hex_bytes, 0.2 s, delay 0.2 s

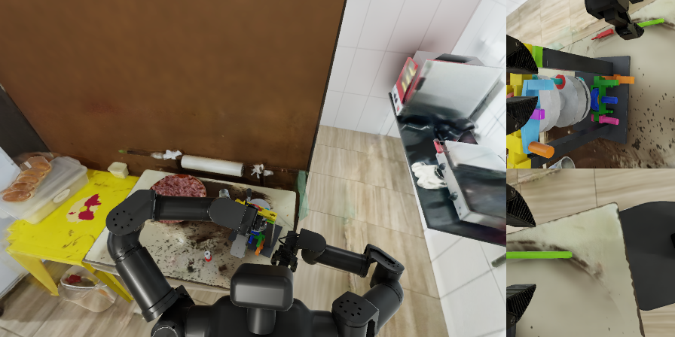R 158 1138 430, -1 100 0, -93 -1 36, 64. L 30 884 521, 18 86 47, -93 -1 37, 25. Camera 1207, 1 73 68, 100 -2 0

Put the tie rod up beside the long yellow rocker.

7F57FF8778078167FCA78800800800800800800C1C
